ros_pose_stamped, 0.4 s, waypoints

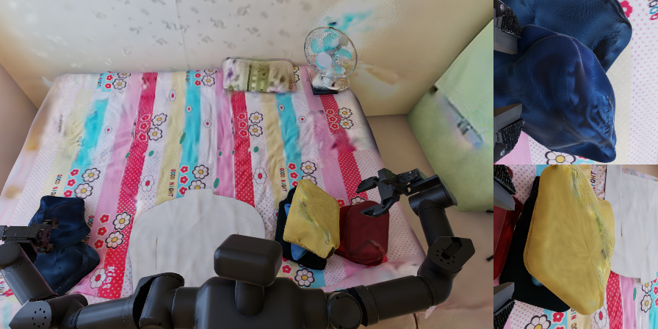R 431 -433 248, 0 64 -77, 100 -1 0, 82. L 296 802 163, 31 23 -92, 95 -1 32, 60. Camera -110 10 1296, 57 1 -82, 2 -100 1
right_pose: {position: {x: 0.4315, y: -0.4334, z: 0.2479}, orientation: {x: -0.667, y: -0.663, z: -0.241, w: 0.240}}
right_gripper: {position: 0.0824}
left_pose: {position: {x: 0.2956, y: 0.8022, z: 0.1635}, orientation: {x: 0.684, y: 0.702, z: 0.196, w: 0.031}}
left_gripper: {position: 0.0603}

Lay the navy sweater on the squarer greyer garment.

right_pose: {position: {x: 0.4315, y: -0.4333, z: 0.2479}, orientation: {x: -0.667, y: -0.663, z: -0.241, w: 0.239}}
right_gripper: {position: 0.0821}
left_pose: {position: {x: 0.2879, y: 0.8016, z: 0.1681}, orientation: {x: 0.688, y: 0.698, z: 0.197, w: 0.020}}
left_gripper: {position: 0.0268}
